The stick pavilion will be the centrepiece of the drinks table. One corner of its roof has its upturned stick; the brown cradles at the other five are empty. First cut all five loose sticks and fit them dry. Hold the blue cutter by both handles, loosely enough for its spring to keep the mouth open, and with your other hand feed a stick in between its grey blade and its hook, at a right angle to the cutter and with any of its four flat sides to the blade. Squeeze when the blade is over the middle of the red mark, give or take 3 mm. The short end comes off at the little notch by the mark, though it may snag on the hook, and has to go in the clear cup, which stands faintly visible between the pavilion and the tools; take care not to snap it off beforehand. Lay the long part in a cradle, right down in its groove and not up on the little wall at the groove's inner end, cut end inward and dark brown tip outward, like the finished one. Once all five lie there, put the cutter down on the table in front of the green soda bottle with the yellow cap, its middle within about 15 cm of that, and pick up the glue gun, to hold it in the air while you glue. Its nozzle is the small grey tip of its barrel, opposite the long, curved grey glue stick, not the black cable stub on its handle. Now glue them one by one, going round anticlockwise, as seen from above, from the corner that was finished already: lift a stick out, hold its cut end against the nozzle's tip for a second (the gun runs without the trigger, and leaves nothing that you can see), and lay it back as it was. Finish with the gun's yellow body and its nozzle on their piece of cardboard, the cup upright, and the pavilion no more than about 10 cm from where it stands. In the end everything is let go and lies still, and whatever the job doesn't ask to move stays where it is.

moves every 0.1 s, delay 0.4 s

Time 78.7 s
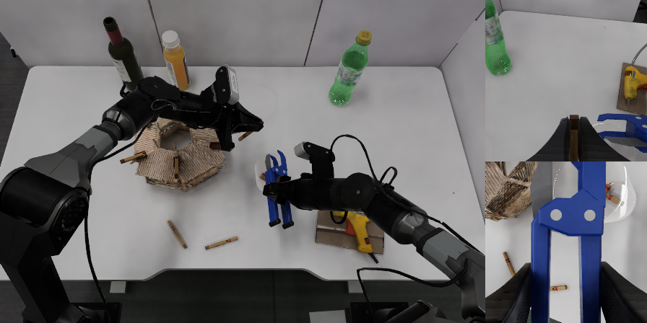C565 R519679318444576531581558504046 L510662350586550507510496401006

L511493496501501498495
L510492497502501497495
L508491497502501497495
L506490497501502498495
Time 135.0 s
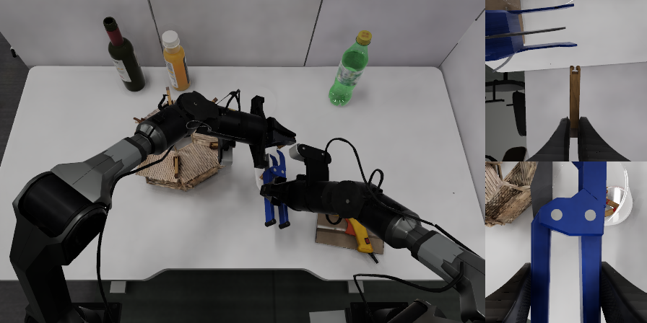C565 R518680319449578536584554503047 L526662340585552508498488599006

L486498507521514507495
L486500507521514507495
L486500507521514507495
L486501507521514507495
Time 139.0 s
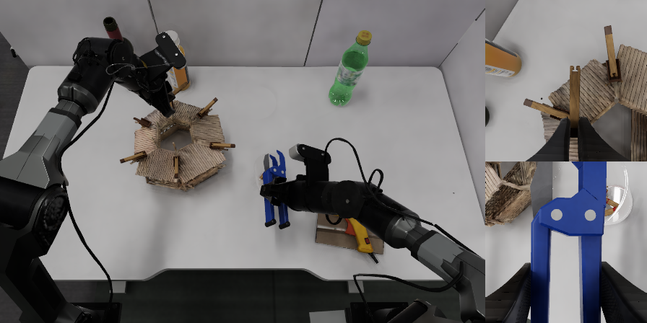C565 R518680319449578535584554503047 L460664369524592532552516416006

L469501495500516519495
L471501495500517519495
L474503494499517519495
L475503493498517519495
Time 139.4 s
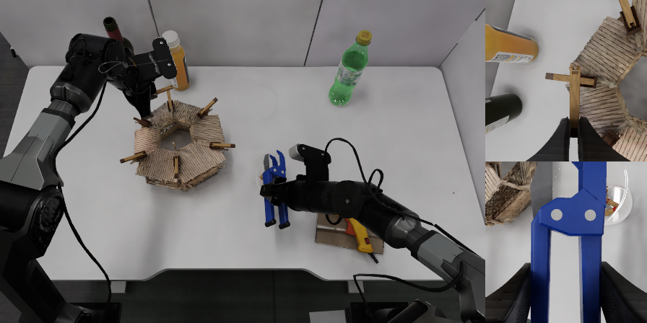C565 R518680319449578535584554503047 L451663369511593534530529409006

L478505492497518518495
L480505491496518518495
L484507491495518517495
L487509491495518516495
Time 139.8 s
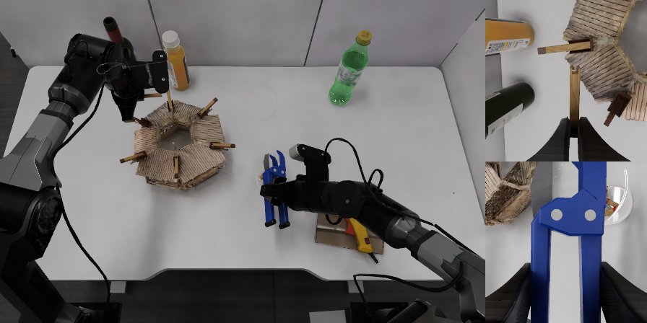C565 R518680319449578535584554503047 L444664368500594533505533406006

L492509492495516514495
L494509492495514512495
L495509495497509508495
L494511496497506506495
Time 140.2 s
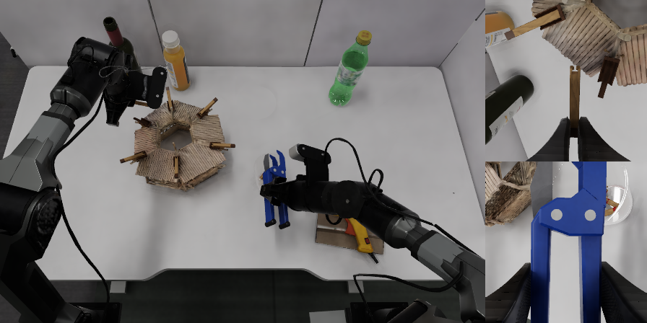C565 R518680319449578535584554503047 L439666366490595531480528406006

L495510498498503504495
L495509500500502503495
L495510501
L495512501
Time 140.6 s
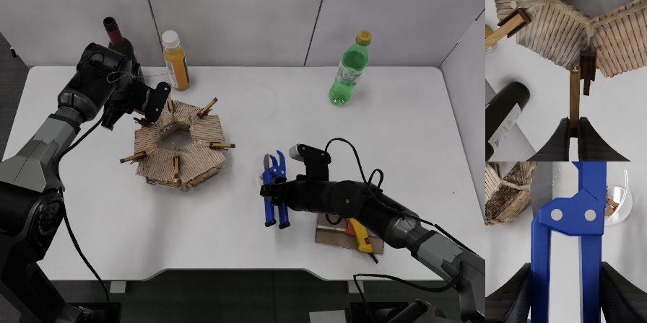C565 R518680319449578535584554503047 L438669364485595528464521409006

L495509501
L495506501
L495504501
L495503501
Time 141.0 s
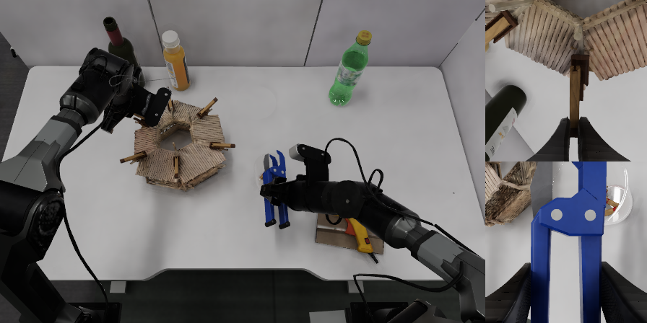C565 R518680319449578535584554503047 L438672364484595528461520410006

L495504500
L496503500
L498502500
hold
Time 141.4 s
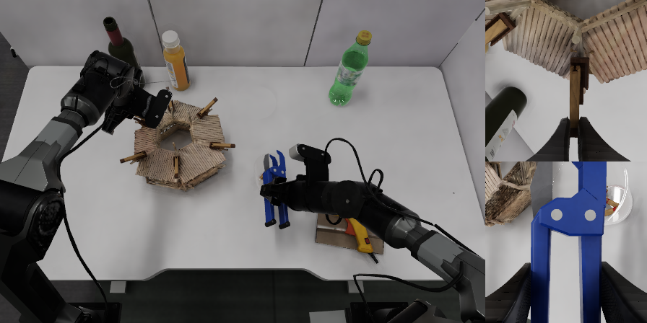C565 R518680319449578535584554503047 L438672364484595529461521410006

hold
hold
hold
L497500500500498500495
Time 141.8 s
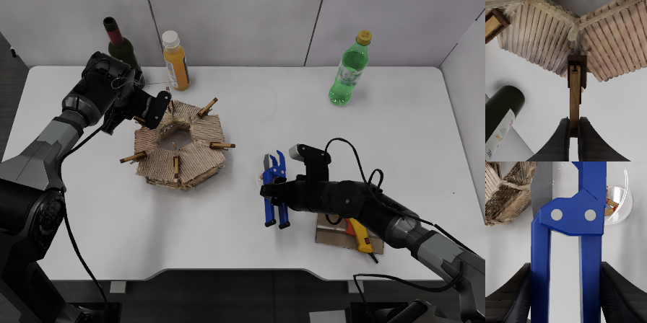C565 R518680319449578535584554503047 L437673364483594528460520410006

L495501501499497500495
L496503501
L496504501
L496503501
L497503501
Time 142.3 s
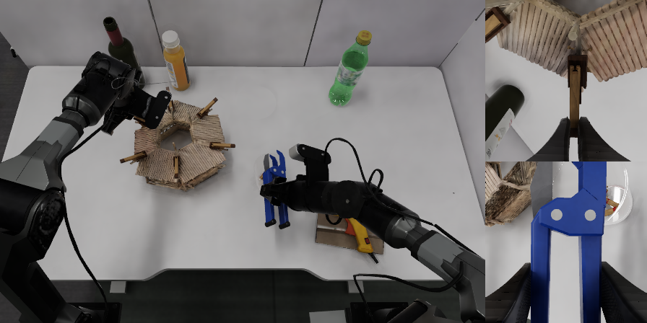C565 R518680319449578535584554503047 L437674364483594528461520410006

L498503500
L500504500
L500503500
L500502500
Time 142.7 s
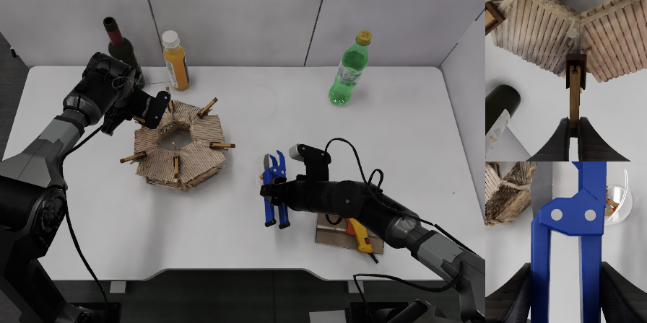C565 R518680319449578535584554503047 L436675364482595527462519409006

L501501499
hold
hold
hold
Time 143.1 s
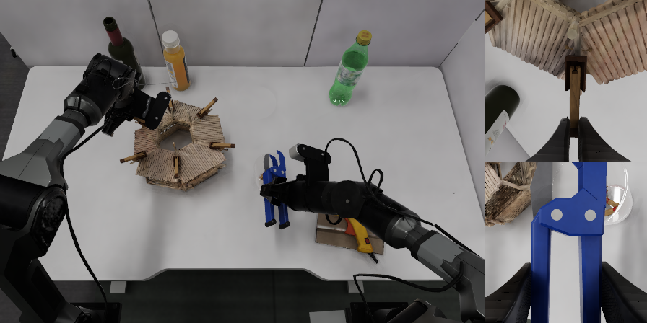C565 R518680319449578535584554503047 L436676365482595527463519409006

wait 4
R505499506502497498500 L501500499500500500516
R509498512503494496500 L501499499500500500516
R516499523505489493500 L500499500500500500511
R521500531506485490500 L500497501
R517500525505487492500 L500497501
R519503524505486492500 L501491501
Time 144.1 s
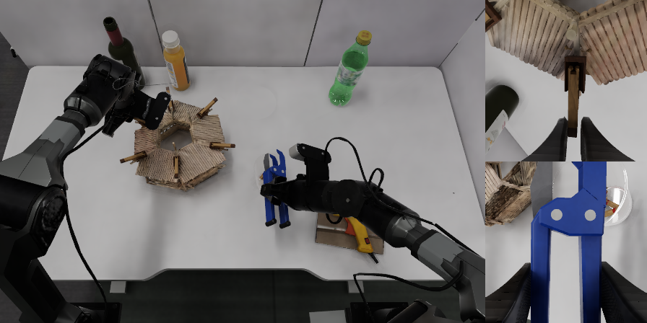C565 R519680319449578535585553505047 L436676364482595527463519409015

R522507526504485491500 L502486500501500499500
R522508525504486492500 L503484500
R524509526504486492500 L503484499500502495510
R527510526504485492500 L503485498499503492510
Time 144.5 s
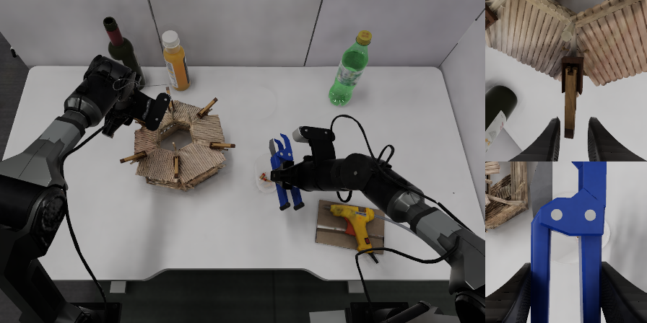C565 R524680329451581533587545519047 L436677364482595527463519409021

R527511526504485492500 L504487498499504490505
R529512525504485492500 L501487499499504489510
R530512525504485492500 L501486499499504488510
R531512526504485492500 L502485499499504487505
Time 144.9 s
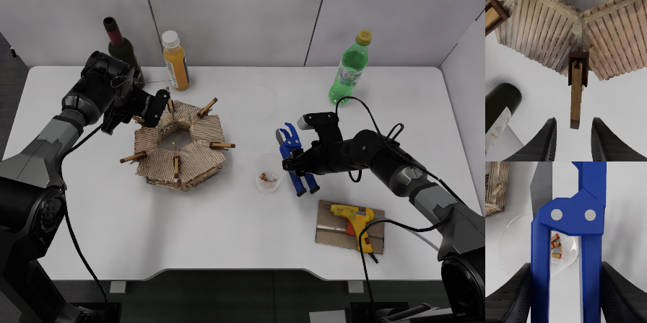C565 R532682338454584529587536535047 L436674364484595527463520409028

R522509518503489495500 L502487498500503490500
R522509517503489495500 L503490498500503492500
R525510520503488495500 L503491499500503493500
R530511524503486493500 L503492499500503493500
